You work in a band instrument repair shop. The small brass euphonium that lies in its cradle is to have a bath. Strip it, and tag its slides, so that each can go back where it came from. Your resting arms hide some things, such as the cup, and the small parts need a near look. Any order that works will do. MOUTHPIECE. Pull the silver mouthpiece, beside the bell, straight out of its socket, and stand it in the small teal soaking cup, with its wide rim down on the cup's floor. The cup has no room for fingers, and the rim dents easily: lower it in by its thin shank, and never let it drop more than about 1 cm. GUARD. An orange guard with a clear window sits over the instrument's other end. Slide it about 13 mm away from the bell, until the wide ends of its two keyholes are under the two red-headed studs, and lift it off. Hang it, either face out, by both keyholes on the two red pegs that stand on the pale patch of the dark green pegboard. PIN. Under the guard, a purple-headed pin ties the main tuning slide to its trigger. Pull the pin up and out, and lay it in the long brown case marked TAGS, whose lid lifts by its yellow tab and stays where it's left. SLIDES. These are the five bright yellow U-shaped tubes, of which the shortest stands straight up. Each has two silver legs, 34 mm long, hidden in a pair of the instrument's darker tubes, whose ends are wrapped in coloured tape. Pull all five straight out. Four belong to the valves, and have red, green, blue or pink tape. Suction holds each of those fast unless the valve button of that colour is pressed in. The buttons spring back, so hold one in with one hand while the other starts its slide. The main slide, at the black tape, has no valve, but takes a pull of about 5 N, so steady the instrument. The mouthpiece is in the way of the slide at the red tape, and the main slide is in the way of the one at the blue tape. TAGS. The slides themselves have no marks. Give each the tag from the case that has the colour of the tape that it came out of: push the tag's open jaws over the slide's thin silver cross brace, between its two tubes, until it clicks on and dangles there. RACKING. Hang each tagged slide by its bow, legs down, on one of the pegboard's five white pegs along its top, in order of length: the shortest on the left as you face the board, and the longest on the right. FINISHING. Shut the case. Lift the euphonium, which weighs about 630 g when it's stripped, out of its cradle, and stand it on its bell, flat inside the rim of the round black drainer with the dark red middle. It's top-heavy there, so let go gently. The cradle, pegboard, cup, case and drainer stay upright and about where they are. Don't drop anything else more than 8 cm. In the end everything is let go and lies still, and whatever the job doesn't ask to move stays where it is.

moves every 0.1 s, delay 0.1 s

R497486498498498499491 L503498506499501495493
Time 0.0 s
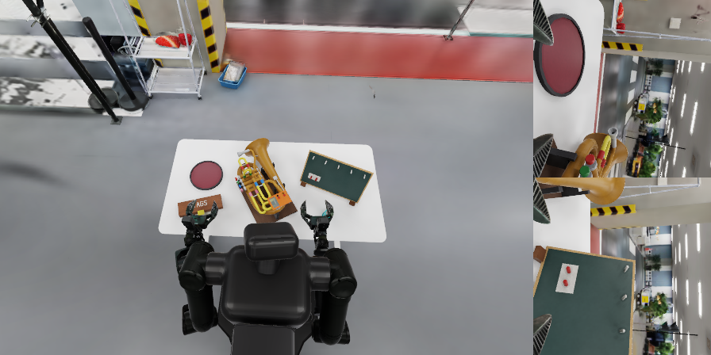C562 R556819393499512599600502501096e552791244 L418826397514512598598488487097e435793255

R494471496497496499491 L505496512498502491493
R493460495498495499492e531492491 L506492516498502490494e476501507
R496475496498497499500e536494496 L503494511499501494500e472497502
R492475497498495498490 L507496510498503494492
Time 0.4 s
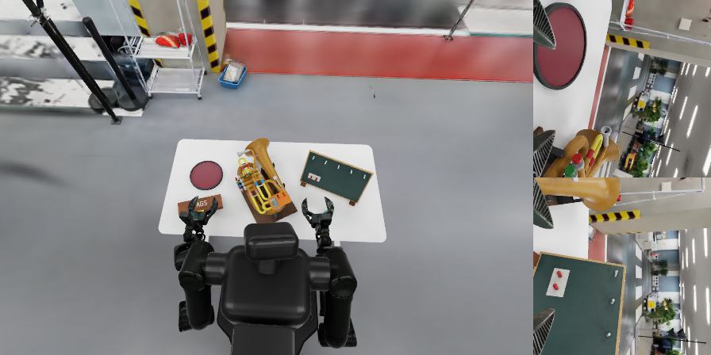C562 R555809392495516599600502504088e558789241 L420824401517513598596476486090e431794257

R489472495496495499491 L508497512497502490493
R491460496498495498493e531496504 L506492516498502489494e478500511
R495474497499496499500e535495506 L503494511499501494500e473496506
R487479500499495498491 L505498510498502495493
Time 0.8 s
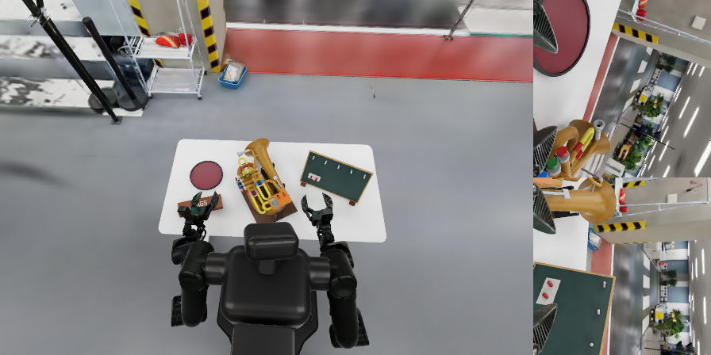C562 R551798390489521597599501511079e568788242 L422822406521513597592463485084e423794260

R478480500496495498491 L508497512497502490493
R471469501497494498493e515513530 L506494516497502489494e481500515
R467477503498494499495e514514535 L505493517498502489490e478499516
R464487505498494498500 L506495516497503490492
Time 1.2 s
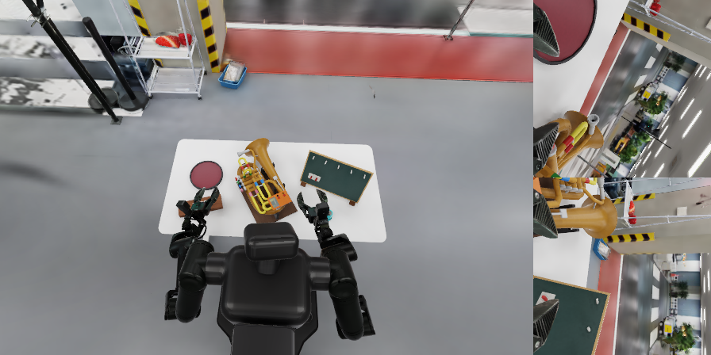C562 R543791390484528595599500517071e574791250 L425821411526514596585449485077e417794264

R461495505497494499500 L507496516497502489494
R474492504500496500500 L503495511499501494500
R475496504499497500500 L503497510498501494493e491500511
R469501504497496499500e496510533 L505498513497502490493e489500515
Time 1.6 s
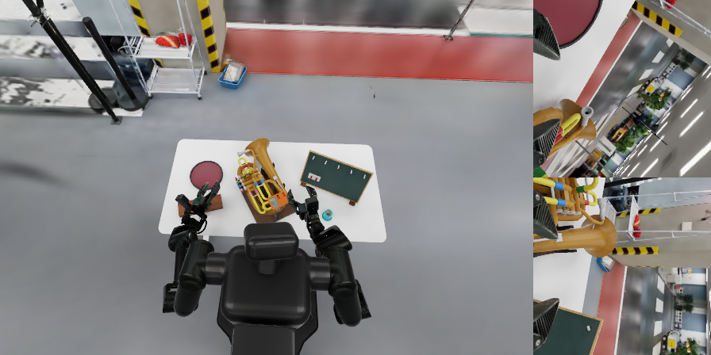C562 R531789392478531592597499523069e574796262 L428819416530514594577438484070e414794270

R461498506498495500500e493510539 L508497516497502490494
R476499504499497499500 L505498510498501494500
R474499503498496500500 L505498510499501493495
R469501504497496499500 L507500513498502490495
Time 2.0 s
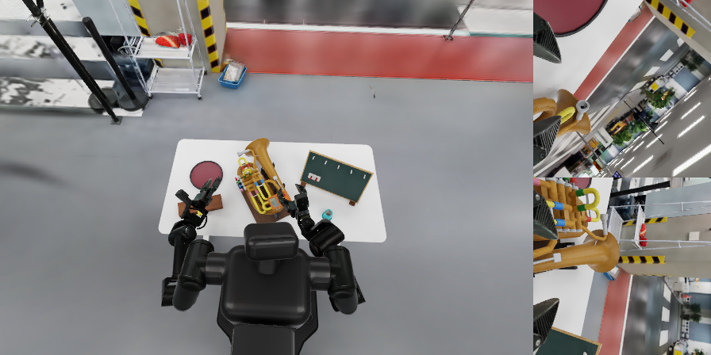C562 R519790394474535590596499528069e571799274 L430818421534514593569429486063e412795276

R462499506497495499500e483506536 L509498516498502489500e496502520
R474499504498497500500e495502526 L506498511498501493500e495500512
R477498505499497500500 L506501510498502494500
R469501505498496499500 L509502513498502491500
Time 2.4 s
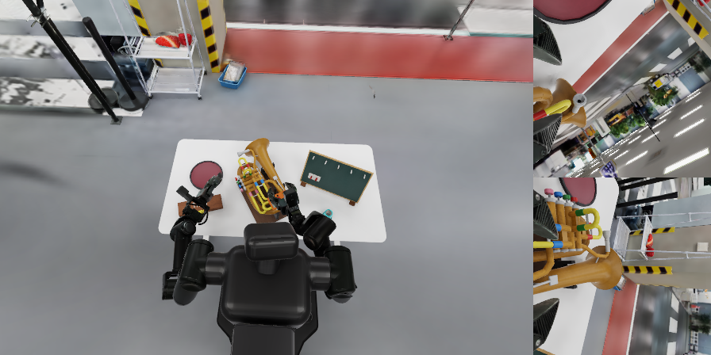C562 R508790396470539587595499533069e566801285 L433818426538513592559420487059e412796282

R462501505497495499500 L511501516497502489500
R475500503498497500500 L508500511498501493500
R475500504498497500495e494497522 L507501511498501493495
R469503506497496499495e492496528 L511504513497502490495
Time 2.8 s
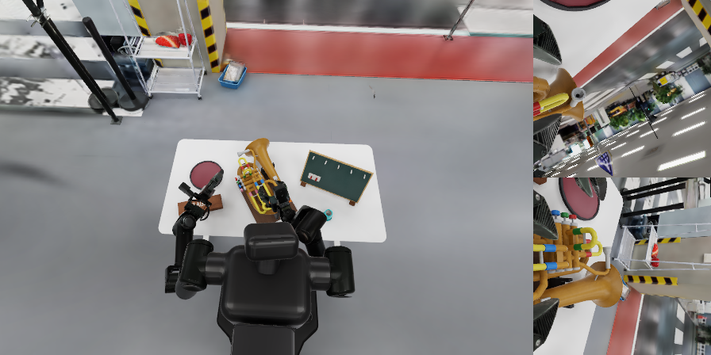C562 R496791397466542584593500537068e558802294 L437818430542511590548413488059e413797288

R465503509498496498500 L513503516497502489500
R477501504499497499500 L508501510499501493500
R480509507499498500500 L508501510499501493500e497498513
R479518514498498500500e510494521 L511503513497502490500e498498518
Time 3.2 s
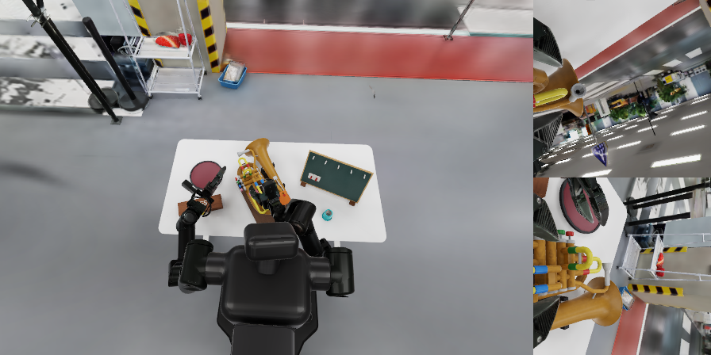C562 R485792401463545581591500541065e555800303 L441819435545509589536407491055e415797295

R475523516498497499500e513492526 L512504516497502489500
R489515512 L507501511498501493500
R492517510 L509502510498501493495
R492520515 L509502511498502492495
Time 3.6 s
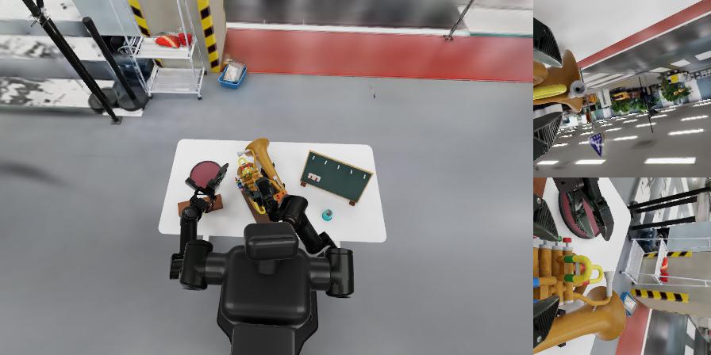C562 R478799406461546580590501543064e558798309 L445821440547506588524403494055e415797301

R493523514e512493515 L511502511498502492500e499497516
R494518511e512493516 L507501510499501493500
R497514509 L505502507499501496500
R498507504 L505502508498501495500
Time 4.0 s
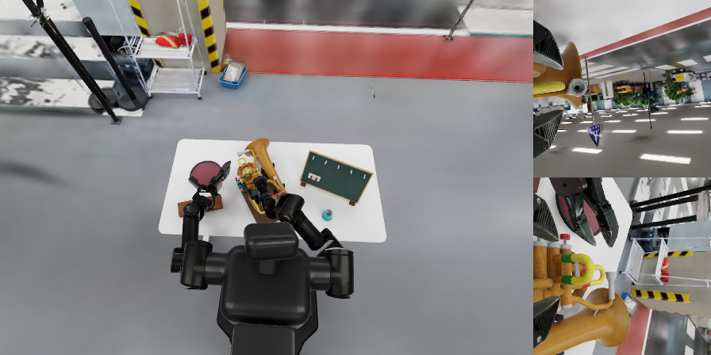C562 R475806412462546580590501543064e562796313 L448821443550503587514401496051e416796307

R499502501 L507501508498501494500
Re508495510 L507501507499501495500
Re510494511 L506501506499501495500
R502500502 L506501506499501495500
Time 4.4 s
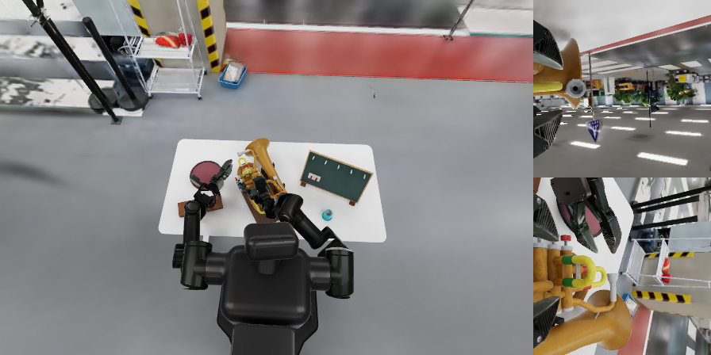C562 R475807412461547580590501543065e563795314 L450822446551502586507400498051e417795311

L506500506499501495500
L506500506499501496500e497496510
Re508495509 L504500505e496496507
Re508495509 L501502502
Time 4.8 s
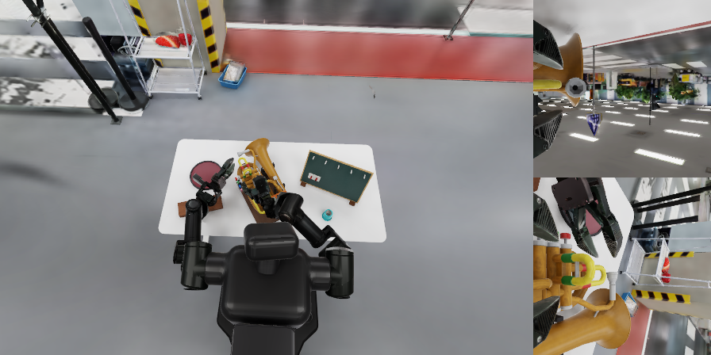C562 R475807412461547580590501543065e565795315 L453822448552500585501400500051e418794315

hold
hold
hold
hold
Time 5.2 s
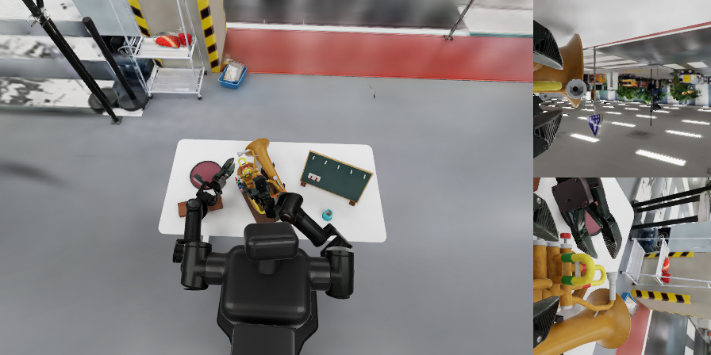C562 R475807412461547580590500543065e566794317 L453822448553500585501400500051e417794315

hold
hold
hold
hold
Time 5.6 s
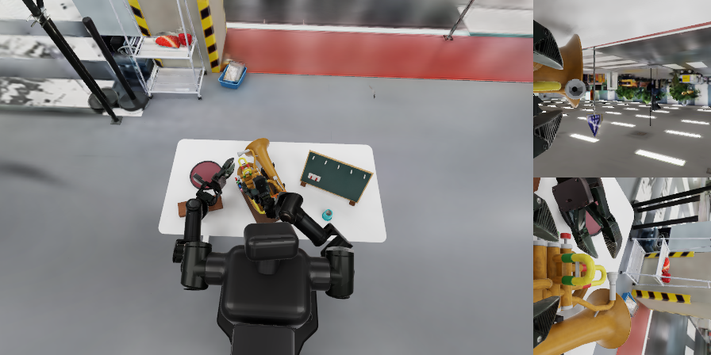C562 R475807412462547580590500543064e566794317 L453823449552500585501400500051e417793316

R496505508 L505500510500500499492
R493509515 L508500518500499499492
R492510515499499499500 L511499519500499500493
R494506510e501493512 L508500512
R495503509e503493511 L507500509
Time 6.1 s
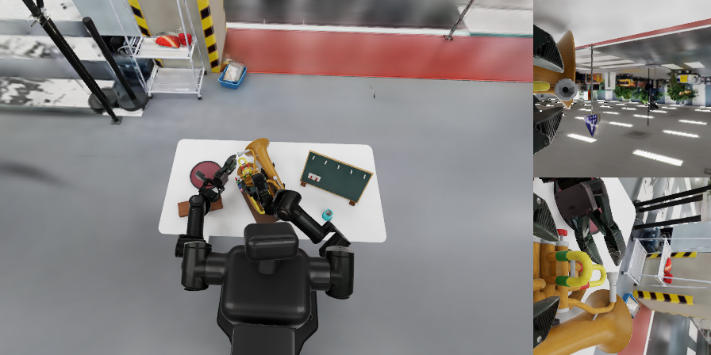C562 R473810417461547579590500544064e565792320 L455823454551500586500400500044e420792321

R497505508 L506500509
R496505506 L507500508
R496503506 L505500507
R495502506 L505500506
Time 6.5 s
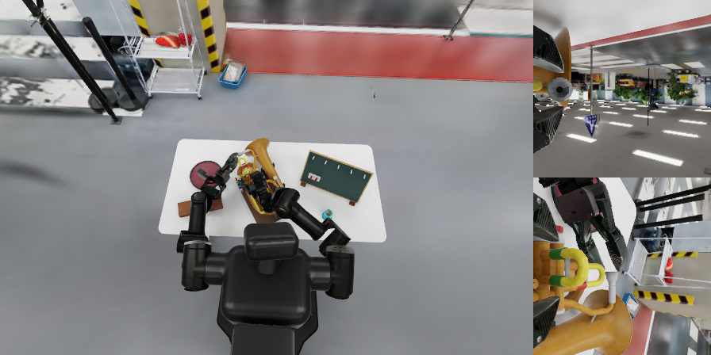C562 R472812420462548579590500544064e565790323 L457823458551500586500400500043e421790325

R496503506e503494508 L505500507
R495503505e504494509 L506500507e498495508
R499503504 L505500505e497496506
R499501501500500500466 L503501501500501501475
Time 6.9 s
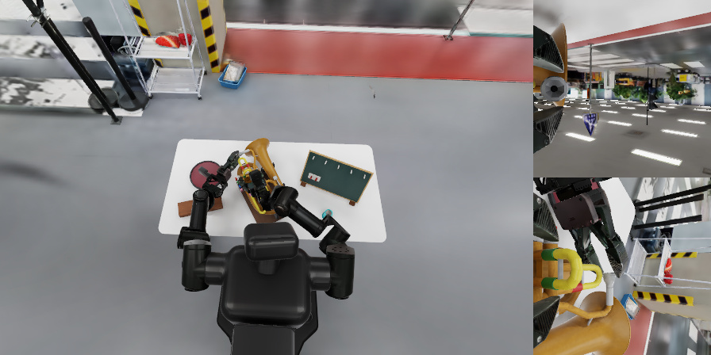C562 R470813423461547579590500544064e565789326 L459823460551500586500400500043e421789328

R499500500500500500466 L501501500500500500475
R500500500500499500474 L500500500500500500481
R500500500500499500483 L500500500500500500489
R499500500501500500483 L501500499500500500489
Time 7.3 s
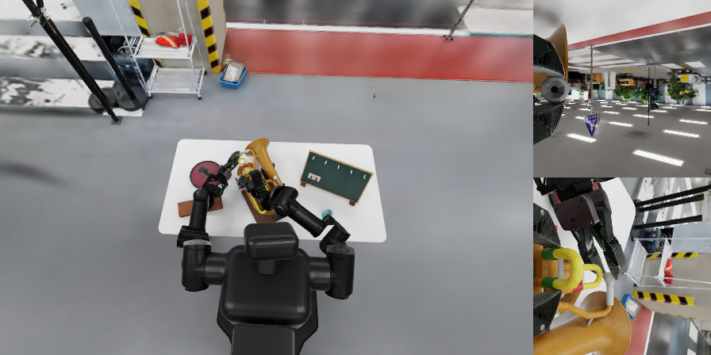C562 R470813423461547579590500544048e565789326 L459823460551500586500400500029e421788328

R499500500501500500483 L501500499500500500489
hold
hold
hold
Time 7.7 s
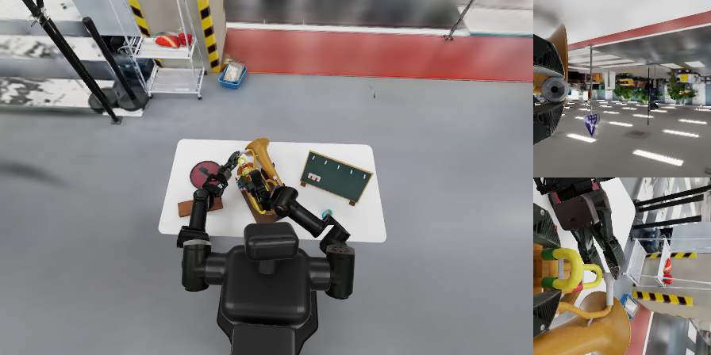C562 R470813423461547579590500544048e565789326 L459823460551500586500400500029e421789328

hold
L497501498
L493501497
L488501494
L486501492
L487501493
L493501496
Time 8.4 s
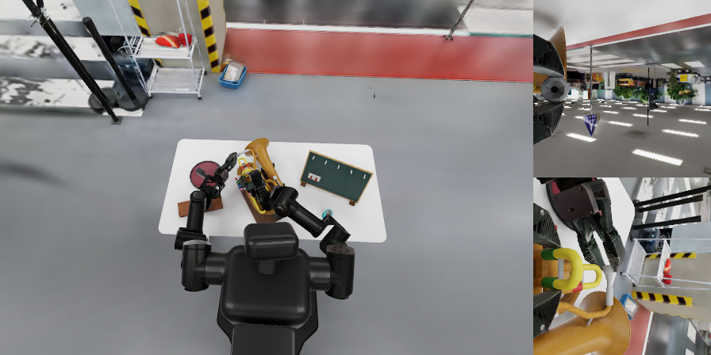C562 R470813423461547579590500544048e565789326 L455823458551500586500400500029e419789326

L494500497
L493500496
L492500496
L493500496
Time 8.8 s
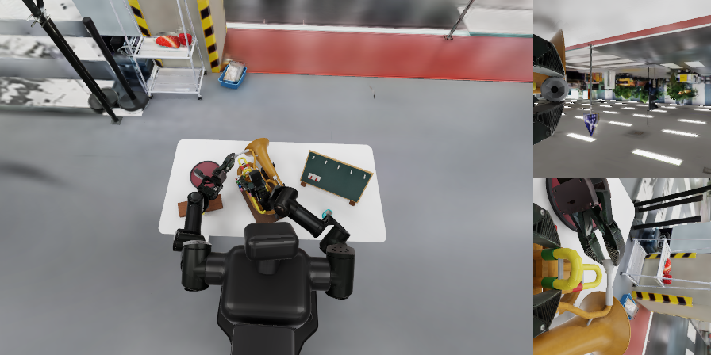C562 R470813423461547579590500544048e565789326 L452823457551500586500400500029e417789325

L493500496
L493500497
L495499499
L498499500
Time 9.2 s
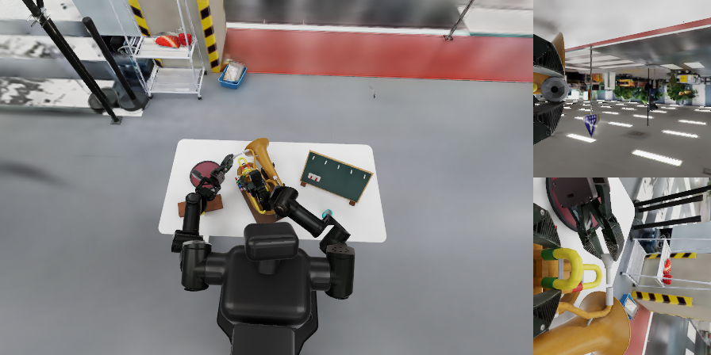C562 R470813423461547579590500544048e565789326 L450823456551500586500400500029e416789324

hold
hold
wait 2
R500500500500500500517 L499484497500502500490
R500500500499500500517 L499470494500503500490
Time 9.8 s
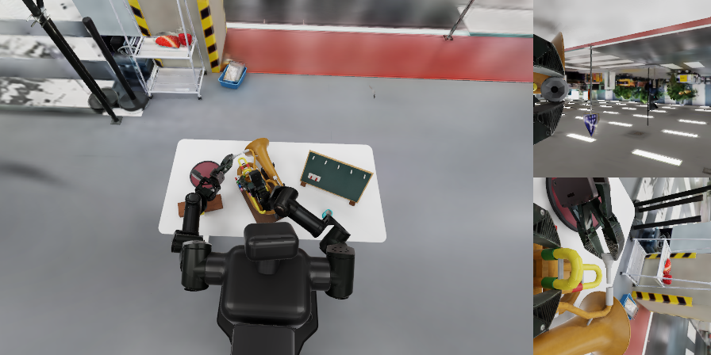C562 R470813423461547579590499544049e565789326 L450822455552500585500400500029e415789323

R500500499499500500514 L497471495
R506490491500500501506 L500471493501503500490
R511481481e517498498 L501464491500505500490
R515477479499502503500e519499495 L503458490501505501490
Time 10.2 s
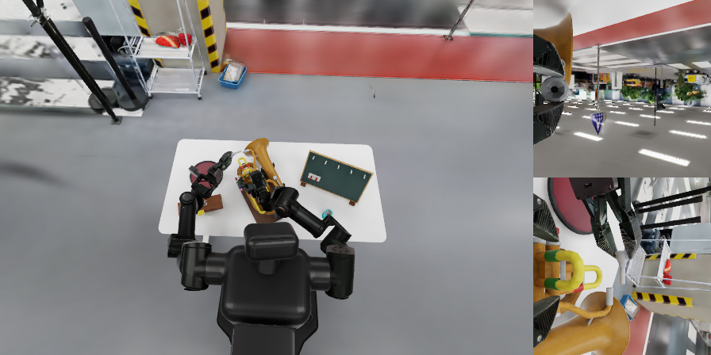C562 R471811420461547579590500544064e567789325 L450810453556501583500400501029e412790319

R515477480499503504500 L508460488502505501490
R514481488497505509500 L516468485501505501490
R513487494495507514500 L519473485501505501490
R510494499497506509500 L514484490501504500490
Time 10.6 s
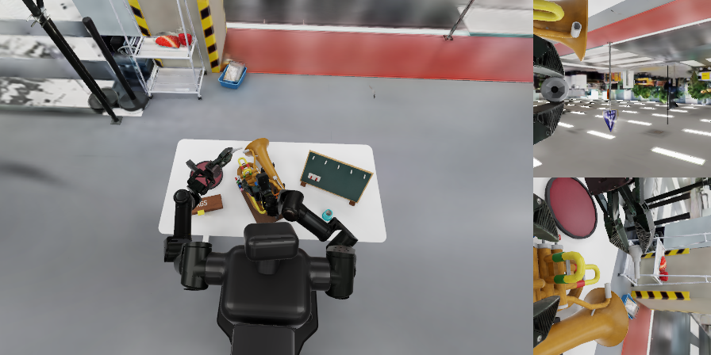C562 R476802413460545580591511539064e572790321 L454795448562501579501400500029e409790315

R510495498496506509496 L517489489501504500490
R511490498495508514500 L524488485500504500490
R514488498495509516494 L531487483500505500490
R514489497494509515500 L531489484500505500490
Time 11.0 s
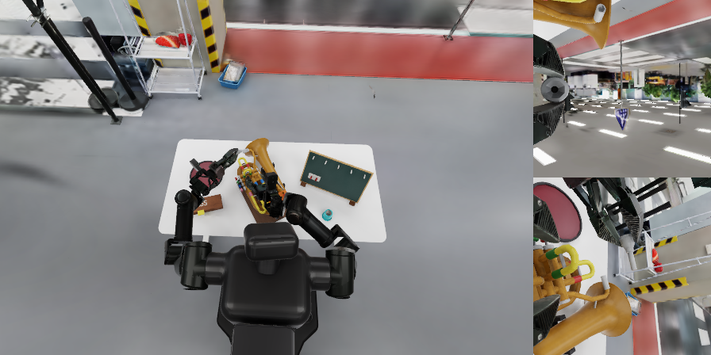C562 R481799413461542582591529529061e573793314 L462790442566500575502400499029e410791313

R514489497494509515500 L531489484501505500490
R512488498495509516500 L531489483501505500490
R513489497494509516500e501505484 L531490483500505500490
R513489497494509516500e501504485 L531489483500505500490
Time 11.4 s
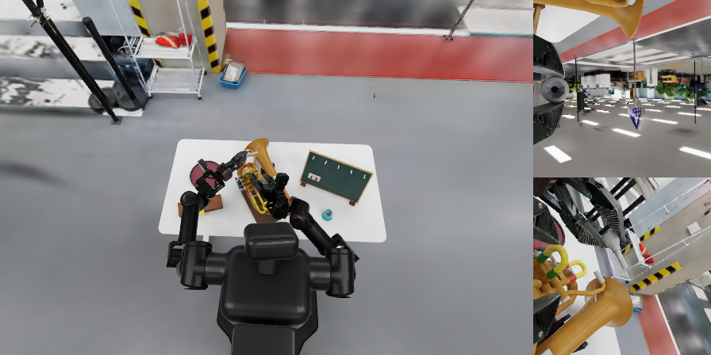C562 R486794412462539584585551514058e572797306 L475785435572500570502400498029e412793310

R513489498495509515494 L532489483500505500490
R512490497494508515494 L532489484501505500490
R512489496494508516494 L531489484501505500490
R514488497495509516500 L531490484500505500490
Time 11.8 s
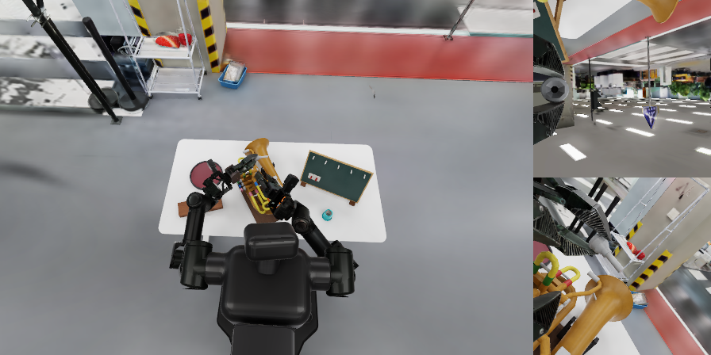C562 R491789411464537586572570500053e570799299 L487781427577500564503400497029e415795309

R513489497494509516500e498503489 L519493490
R513489497494509516500e499501493 L506497497
R511489497495508514495
R510490496494508515495 Le493498499
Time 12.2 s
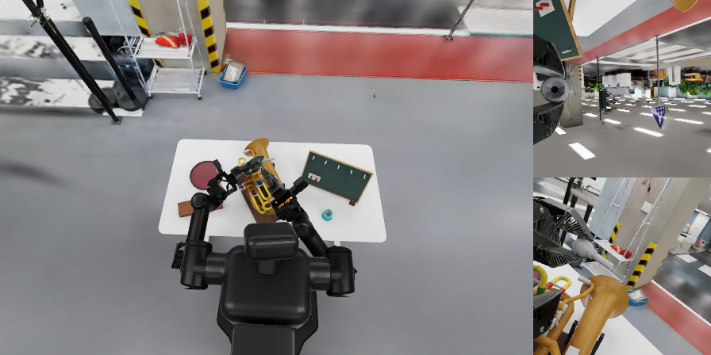C562 R497783410468535588552584486051e568800294 L493779424579500561502400497029e417796308

R512488497494509516494 Le492497499
R512488497495509516500e497501496
R512488497495509516500e501500500
R509489496495507515500
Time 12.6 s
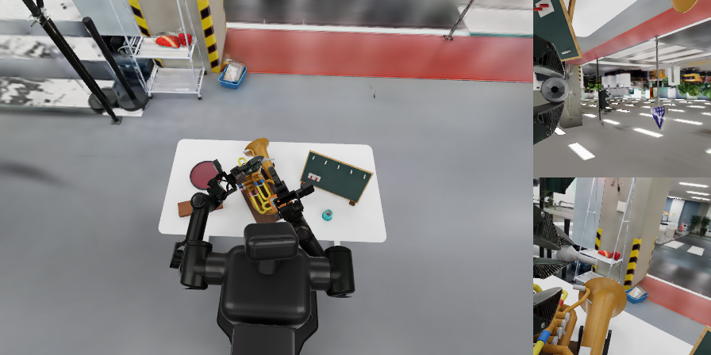C562 R502779409472534590529592474045e563801291 L493779424579500561503400497029e416795308

R509488497495507516494
R511490499494508516494e491501502
R504496508496506510489e500499515
R495500514500501503491
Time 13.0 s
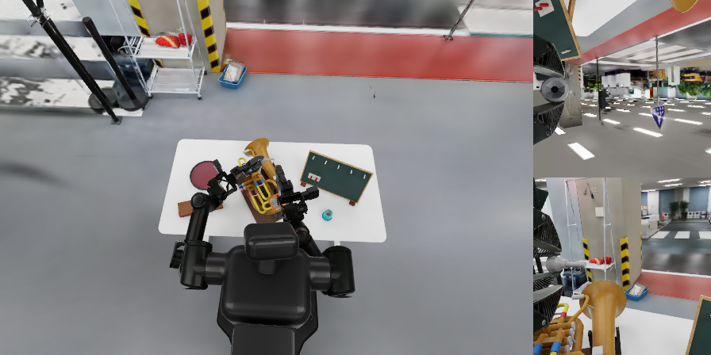C562 R507775408475534591504594466040e560802291 L493779424579500561502400497029e415795308

R494505515500500500494
R497505513e509496519
R497502511e513495520 Le495498499
R496501508500499500500 Le494498499
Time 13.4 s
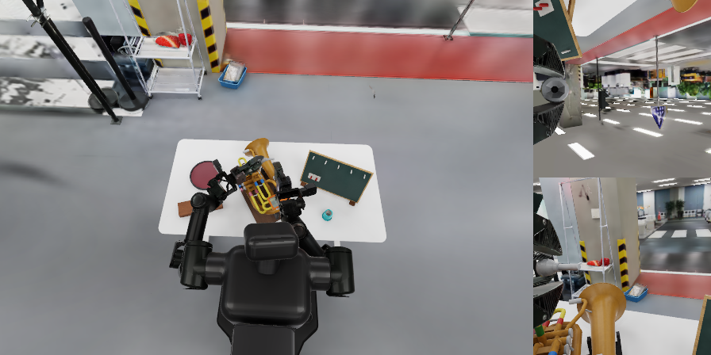C562 R505776414476534591502594465033e562801297 L493779424579500561502400497029e415795308

R497502507
R498502507e509496513
R499502508e510495515
R497501507500500500500
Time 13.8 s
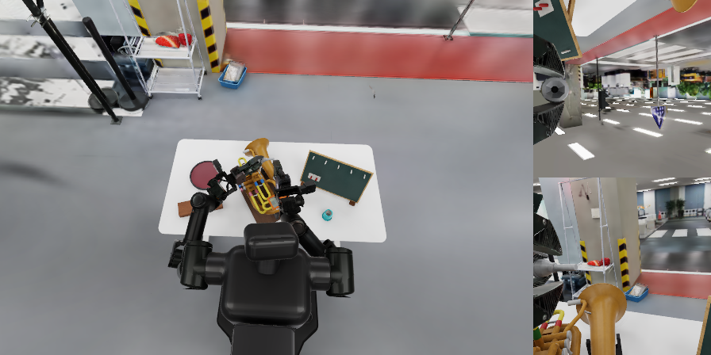C562 R505777417475534591502594465033e564800302 L493779424579500561502400497029e414795308

R498501503
Re504498504
Re505498504
hold
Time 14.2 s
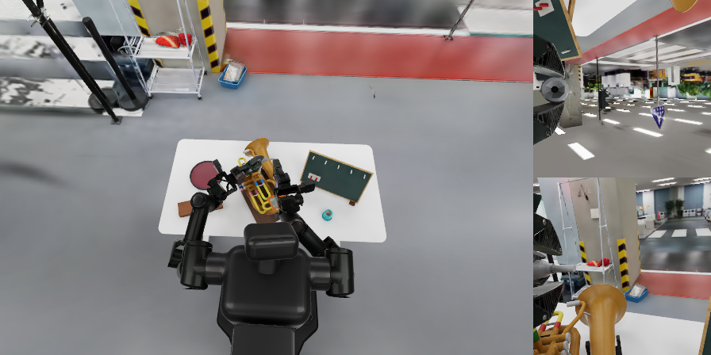C562 R504777418476534591501594465033e566799304 L493779424579500561502400497029e414795308

hold
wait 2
R499502506
R498504511
R498504512501500500495
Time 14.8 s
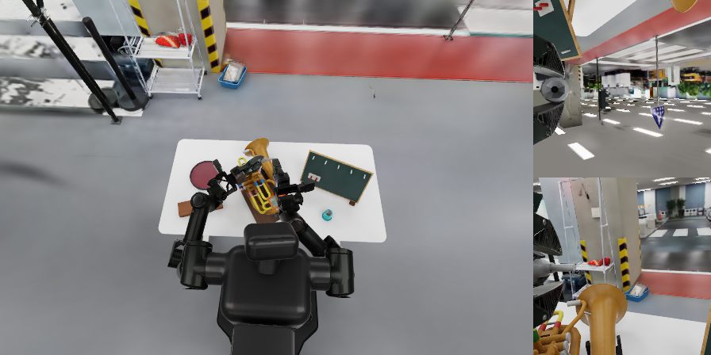C562 R504778419475535591501594465033e566798305 L493779424579500561502400497029e414795308

R497503510501500500495e505495513
R498503508e507494514
R499500505
R499501504
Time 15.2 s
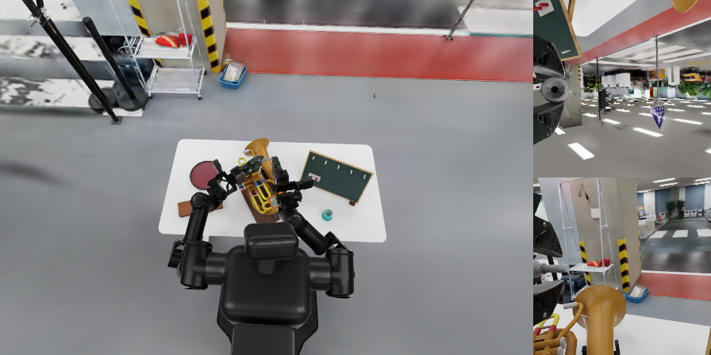C562 R503779423475534591501594465029e568797309 L493779424579500561502400497029e414795308

R498502506
R498503507e503495511
R498502506e504494512
R499500504
